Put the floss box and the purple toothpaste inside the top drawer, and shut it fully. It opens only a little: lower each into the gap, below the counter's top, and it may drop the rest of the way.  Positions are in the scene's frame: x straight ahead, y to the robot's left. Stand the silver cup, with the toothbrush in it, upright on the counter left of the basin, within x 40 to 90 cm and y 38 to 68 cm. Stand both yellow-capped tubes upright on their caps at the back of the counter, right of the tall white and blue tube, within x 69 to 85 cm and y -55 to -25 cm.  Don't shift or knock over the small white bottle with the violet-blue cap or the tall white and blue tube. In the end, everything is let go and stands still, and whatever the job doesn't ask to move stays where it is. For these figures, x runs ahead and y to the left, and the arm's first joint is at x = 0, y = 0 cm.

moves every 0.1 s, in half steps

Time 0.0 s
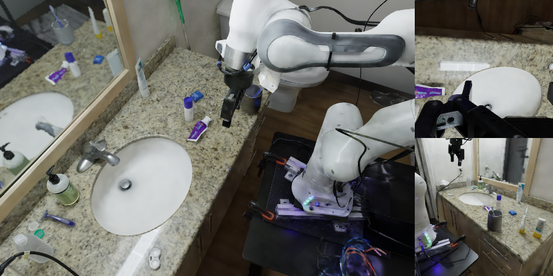C554 R517666386491597478464477410089e639609368

R508514526503500499460
R519528550505498498460
R526540573505498498460
R521532564504498500460
R521534566506498501467
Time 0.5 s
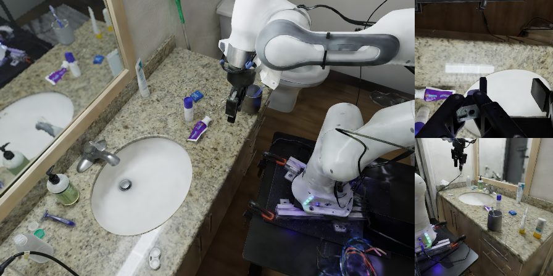C554 R520671394493598480463478409053e639609368

R523536572508498501477
R525542581509496500486
R520534564506496501495
R521534566506496501500
R523536572509496500500
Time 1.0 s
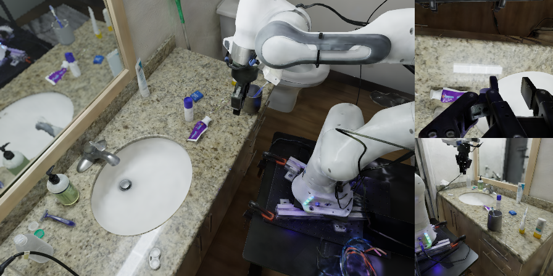C554 R525677406494598483464482408034e638609367

R526542584509496500500
R520534564506498501500
R521536566506498501500
R523538572509496500500
R526542584509496500500
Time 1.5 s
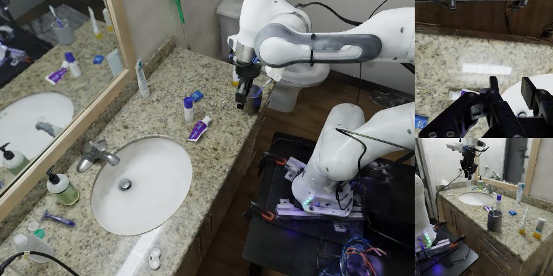C554 R529684418495599487464486408034e637608367

R520532564507496499500
R521534566507496499500
R522536573507496499500
R526542584509496500500
R521534566507496499500
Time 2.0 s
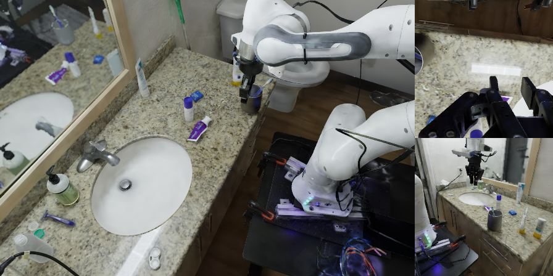C554 R533691430496599490465489407034e634606369

R522536567507496499500
R523538572507496499500
R527542582509496500500
R521534564507496499500
R522534567507496499500
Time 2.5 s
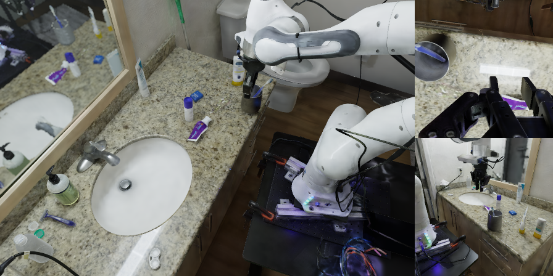C554 R538697441498600493465493406034e629604371

R525536572508496497500
R526540579508496497500
R522532567507496499500
R520528562505496498500
R517522556505496498500
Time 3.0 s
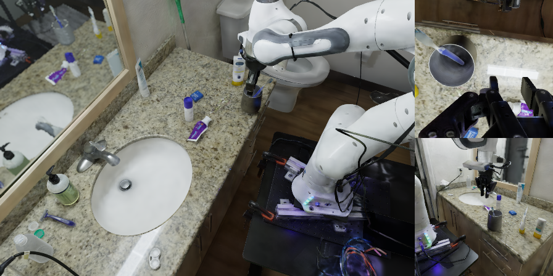C554 R542704452499600496466495406034e625602374

R516518553507496499500
R513514550507496499500
R510510546505496498500
R508508541
R509506539
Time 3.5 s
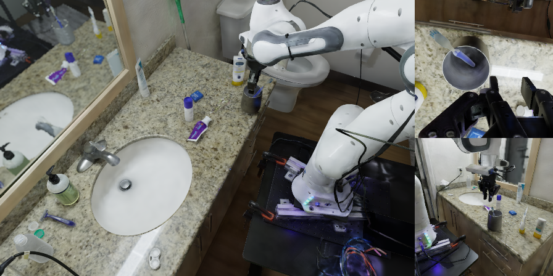C554 R544707457499600497467497406034e622601376

R508504536
R510504537505498498500
R508504536507498499500
R506502531504496500500
R505500524
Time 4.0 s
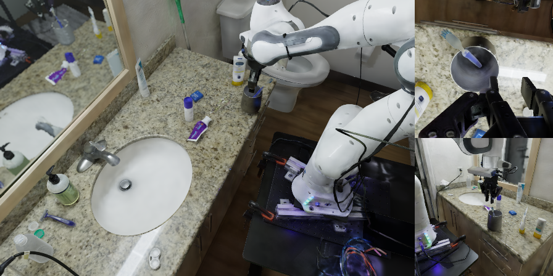C554 R545709460500600498467498406034e620600377

R504496521
R503494519
R503494519
R502494516
R502496514
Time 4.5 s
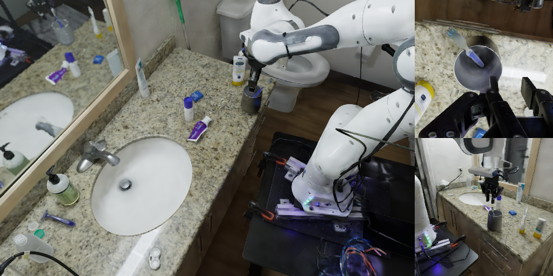C554 R545709461500600499468498405034e619600378

R501498512
R501500507
hold
hold
hold
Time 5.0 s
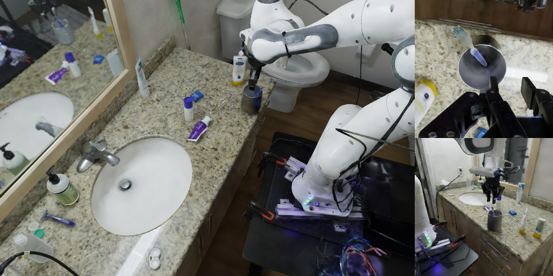C554 R545709463500600499468499405034e618600378

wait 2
R498528495
R498556490
R498576486
R498566484
R499560487
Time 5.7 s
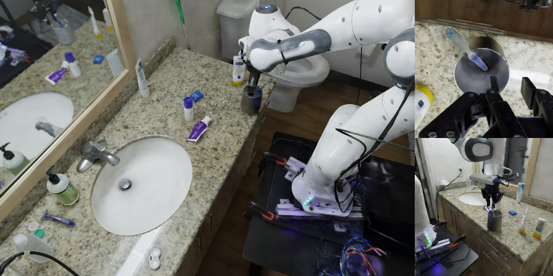C554 R545717463500600500468500405034e615599380

R499550488
R496546489
R497542488
R495532487
R493528486
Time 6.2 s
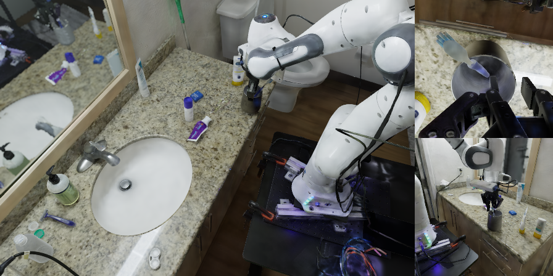C554 R545724463501600500468501405034e611599383

R493524486
R491524485
R492526483
R490526483
R490522483
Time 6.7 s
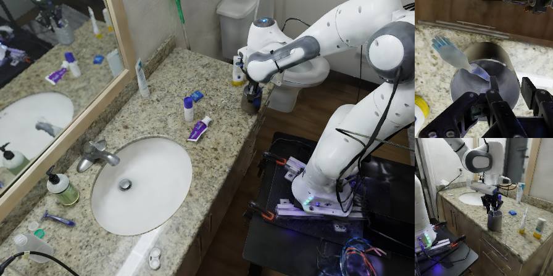C554 R546728463502600501469501405034e608598385

R490516483
R490510483
R488506482
R488506482498502505500
R489504484
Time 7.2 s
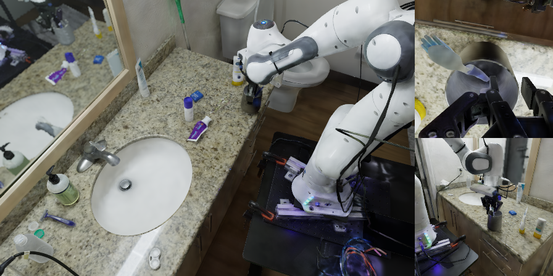C554 R545729462501600500469501405034e608598385

R495502487
R497500492
R500496496
R499496497
R501494498
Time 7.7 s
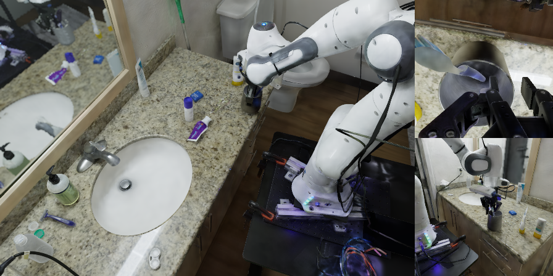C554 R544730461500600500468500405034e608598385

R501496498
hold
hold
hold
hold
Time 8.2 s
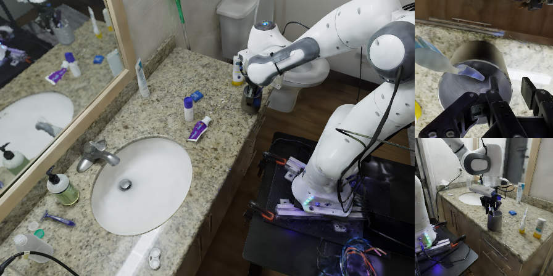C554 R544729461499600500468500405034e609599385

hold
hold
R502500501499500497466
R502500501499500497466
R502500501499500497469
R502500501499500497479
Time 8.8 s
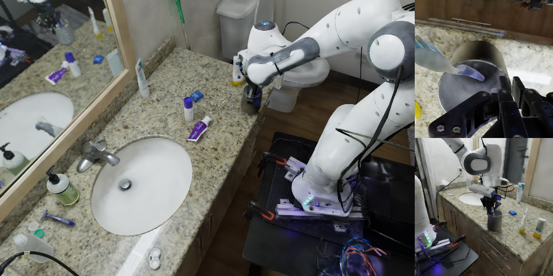C554 R544729461499600500468500405009e609599385

R502500501499500497488
R501500503501500498495
R501500503501500498495
R501500503501500498495
R501500503
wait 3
R498474504
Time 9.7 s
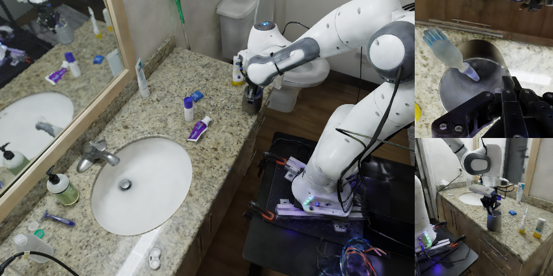C554 R545729461500600500468499405005e609599384

R498450504
R498426504
R499408502
R500426500
R503450499
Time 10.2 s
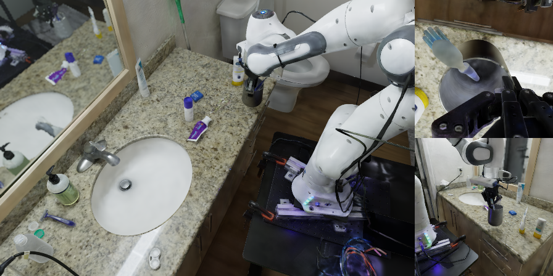C554 R544719462501600499468500405005e613599382

R505474498
R506488496
R505494498
R503494497
R502496496
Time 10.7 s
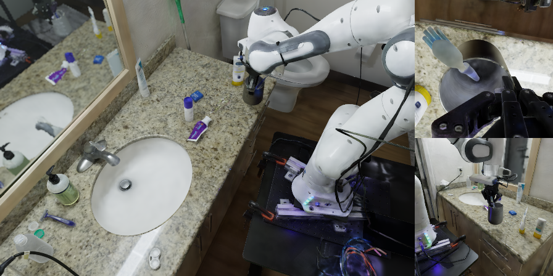C554 R544717462501600500468500405005e615599380

R502496496
R502498496
R502500496
R502502496
hold
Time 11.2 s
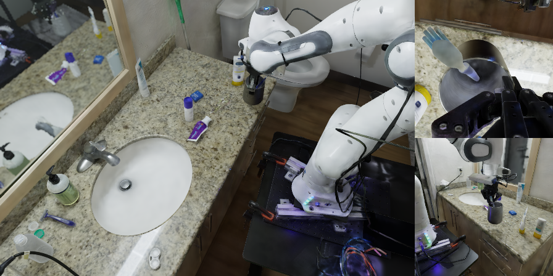C554 R545717461500600500468500405005e616599380

hold
hold
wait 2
R481500478500498500495
R464500453500494500495
R451500430499492502495
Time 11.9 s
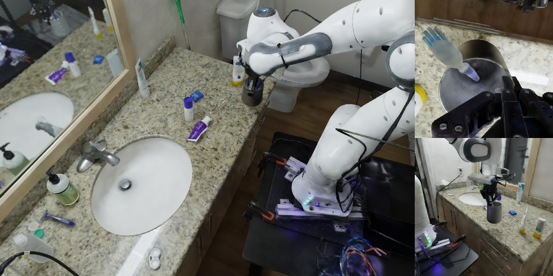C554 R543717458501600500470501405005e616600379

R457500439499494502495
R453500433498494504495
R449500427498494504495
R441500417497494503495
R450500431496496505495
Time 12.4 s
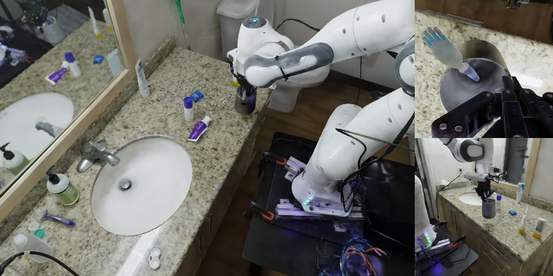C554 R535717447502600502476502403005e618600377

R449500429496496505495
R448500426496494505495
R439500416496494505495
R450500431496496505495
R449500429496496505495
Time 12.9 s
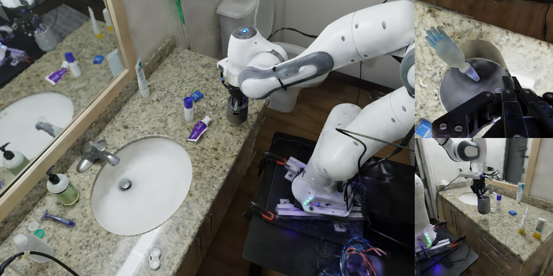C554 R527717435502600502481502402005e618600376

R448500426496494505495
R439500416494494504495
R450500431497496503495
R449502429497496503495
R445504427495494502495
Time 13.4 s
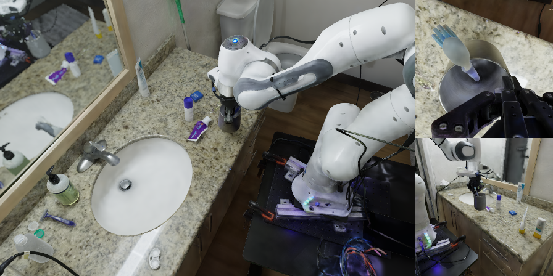C554 R519716423501600502486502401005e618600377

R437504417495494502495
R447506432495496502495
R443506433495496502495
R437506430495496502495
R428506422495494502495
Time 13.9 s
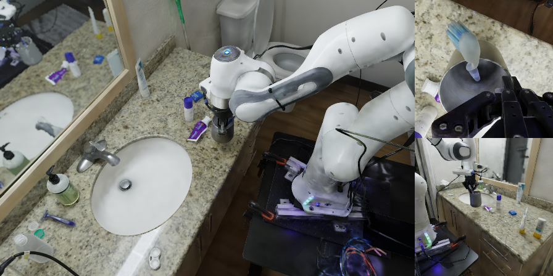C554 R513716411500600502491502400005e616600377

R436506436495496502495
R434506433496496500495
R431506429496494500495
R424506420496494500495
R435508434494496499495
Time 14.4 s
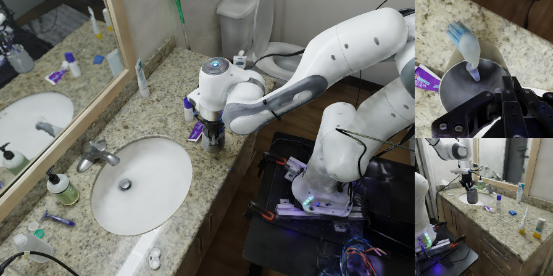C554 R504716399500600502497502400005e611599377

R433510430494496499495
R430510427494494499495
R423508417494494499495
R436508432494496499495
R434510427494496499495
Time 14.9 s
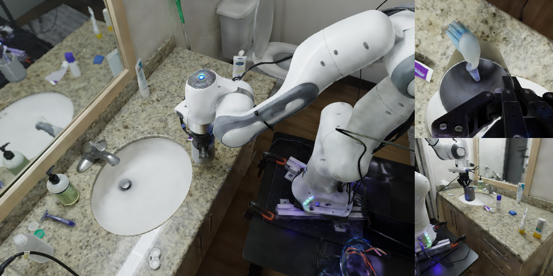C554 R496715387500600502502502400005e604598377

R433510424494496499495
R425510414494494499495
R436512427496496500495
R435512425494496499495
R432514421494496499495
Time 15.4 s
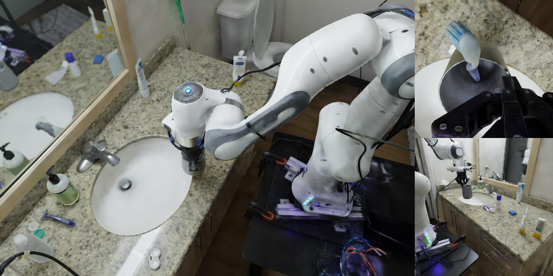C554 R488715376500600502507502400005e597598377

R427512413494494499495
R439512426494496499495
R436514423495496498495
R433514420495496498495
R428514411495494498495
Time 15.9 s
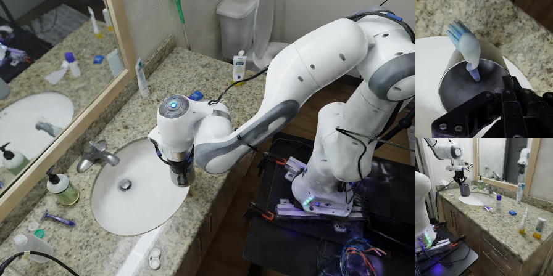C554 R479715364499600502512502401005e588598376

R441514425495496498495
R442516424495496496495
R439516422495494496495
R434514413495492496495
R446514430498494495495
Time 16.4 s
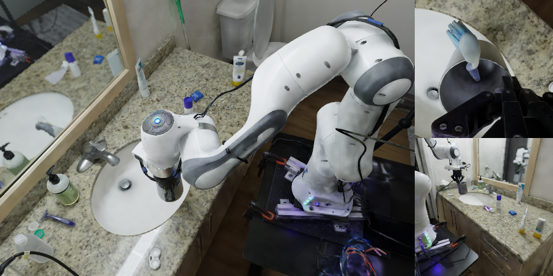C554 R470715351497600500518501402005e580600374

R445516427498496495495
R441516425499494493495
R437516417499492493495
R447516432501494494495
R444518429501494494495
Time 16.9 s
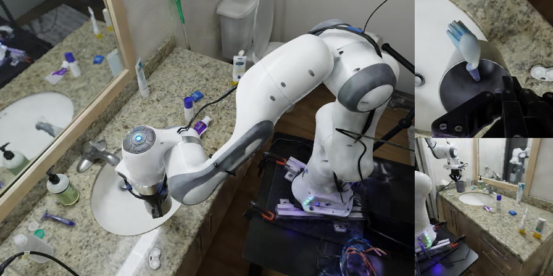C554 R462715340498600500523500403005e571603372

R441520425501494494495
R437518417500494496495
R448520431500496496495
R447520428501494494495
R443522426501494494495
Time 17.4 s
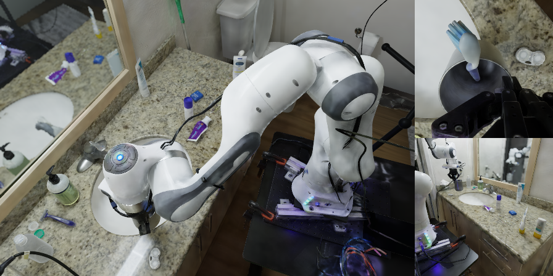C554 R455714328498600500528501404005e562607369

R435520416501492494495
R446522430501494494495
R445524427501494494495
R442524424501494494495
R436524414500494496495
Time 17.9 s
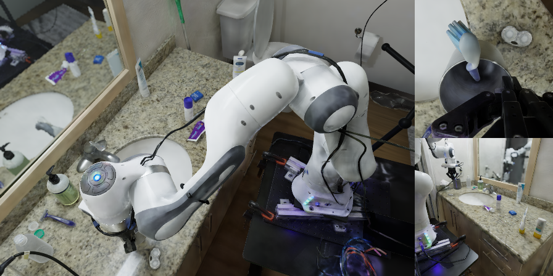C554 R446714316498600500533500406005e553613365

R447524428500496496495
R449534429500494496495
R450540431501494494495
R459538444501496494495
R463552451501498494495
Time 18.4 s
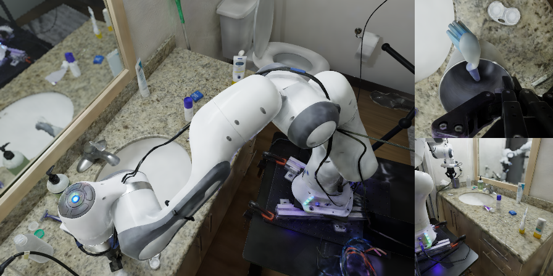C554 R439715306498600499536500407005e545621361

R470560460
R477556468502498496495
R483558475
R487554479
R489552480
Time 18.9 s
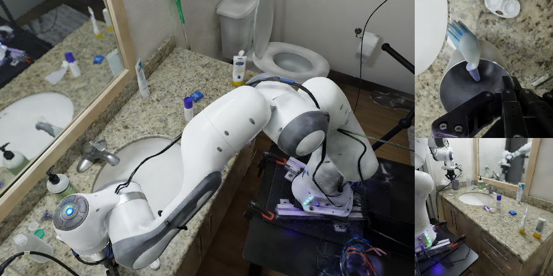C554 R437721304500600500538500407005e541625359

R490550483
R488544482
R488544482
R488544482
R490546483
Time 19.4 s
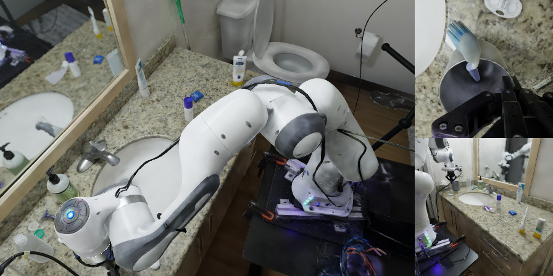C554 R437724303500600500538500407005e540627358

R490544483
R492540483
R491534485
R491532485
R491530485
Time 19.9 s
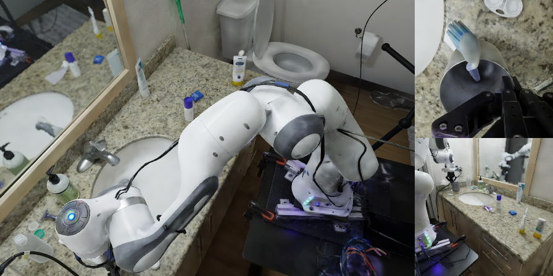C554 R437726303500600500538500407005e539628358

R491530485
R492526488
R493518492
R493508497
R497504501
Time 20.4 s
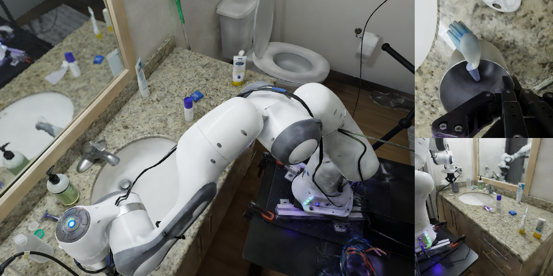C554 R435729301499600500538500407005e538630357

R499504502
R503504503
R504504502
R504504502
R504504502
R504504502501500498528
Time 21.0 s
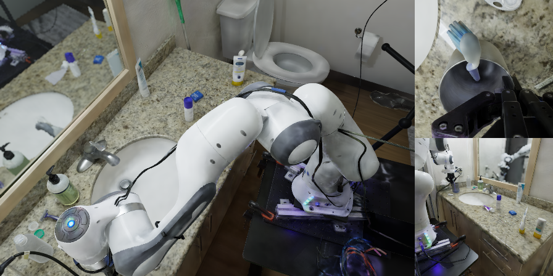C554 R435729301499600500537500407006e538630356

R504504502501500498528
R504504502501500498526
R504498500499500497517
R503492499500500500508
R501488498
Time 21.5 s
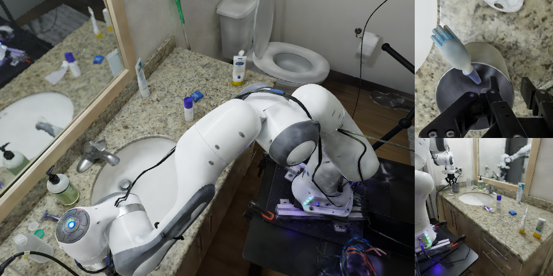C554 R435731301500600500537500407033e537631356

R503490499
R503492499
R504494500
R505494502
R505496502
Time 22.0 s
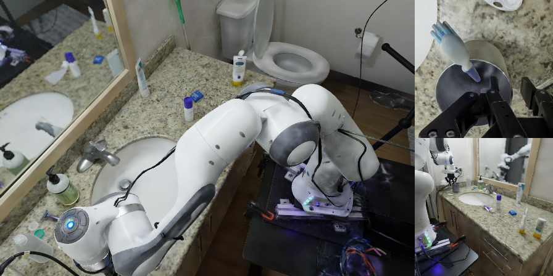C554 R435730301500600500537500407033e537630356

R505496502
R504450502
R504404502
R502364501
R503342497
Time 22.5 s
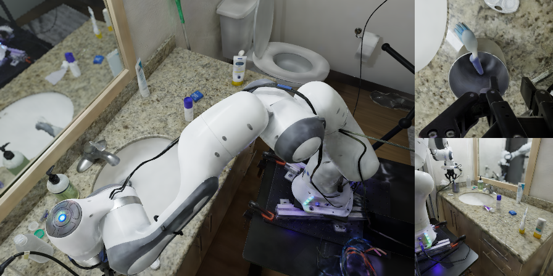C554 R435717302500600501537501407033e540627357

R506364496496502500500
R505394498
R506440505496502500500
R507472510
R519494535496502500500
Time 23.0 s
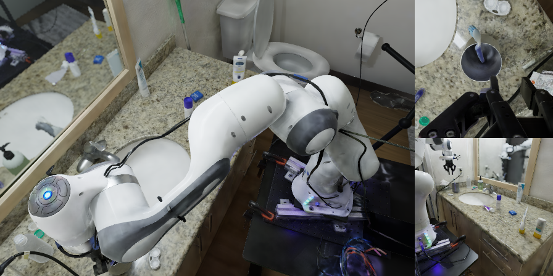C554 R436698303498600501536502407033e545622358

R531502562495502502500
R530506560
R538504572496502505500
R544504577496500505500
R552506585495500506500
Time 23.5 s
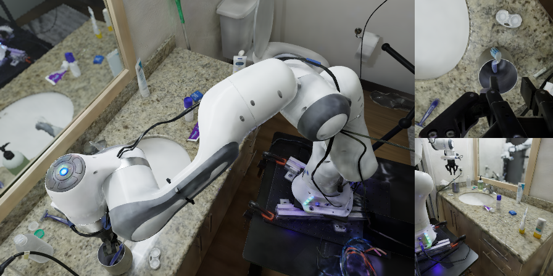C554 R441697314498600501532502405033e551615363

R544508568495498506500
R547508571495498506500
R549508572495498506500
R551508582495498506500
R543508565495496506500
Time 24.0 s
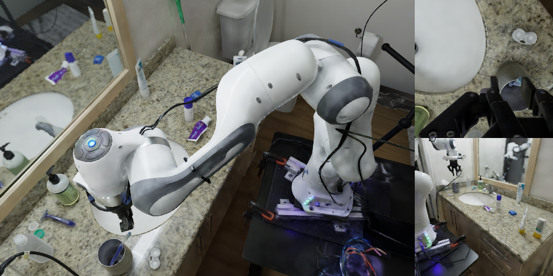C554 R448697328497600501530502405033e561608368

R544506568494498508500
R545506571494498508500
R549506581496498509500
R539506564496498509500
R540506566496498509500
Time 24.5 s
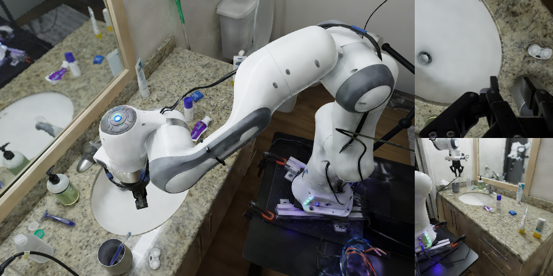C554 R455698341495600500528502404033e572603372

R544506568496498509500
R546506578496498509500
R538504563496496509500
R539504566496496509500
R540504568496498509500
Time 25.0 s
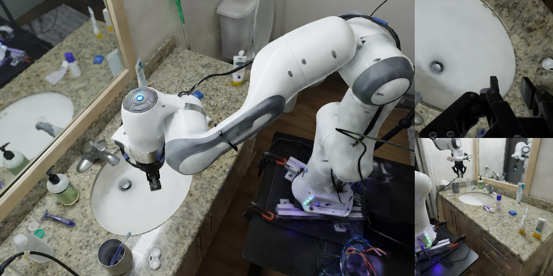C554 R462698354493600500527502404033e581600375

R544504577496498509500
R534504561496498509500
R535502564496498509500
R538502567495498511500
R542504578497498512500
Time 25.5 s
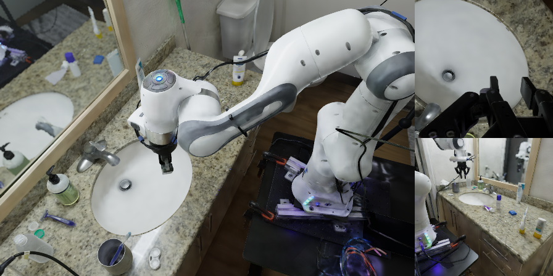C554 R469698367492600499525501403033e590598377

R533504563498498510500
R535502564498498510500
R536502567498498510500
R540502577497498512500
R531502562498496510500
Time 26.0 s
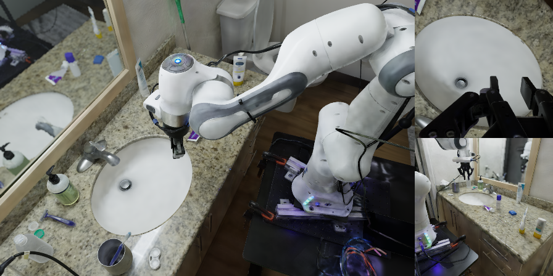C554 R476698381490599498523501403033e598598378

R532502565498498510500
R534502566499498513500
R536502575499498513500
R529502561500498511500
R532502565500498511500
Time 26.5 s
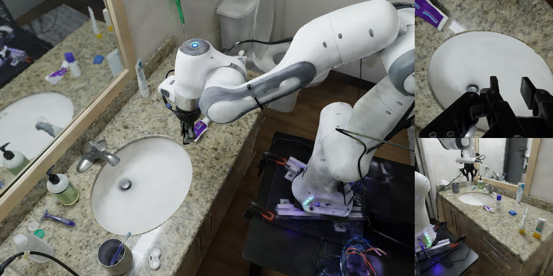C554 R483698394488599497521500402033e605598379

R532500569500498511500
R536502580500498511500
R528502565500498511500
R530500566501498512500
R531500569501498512500
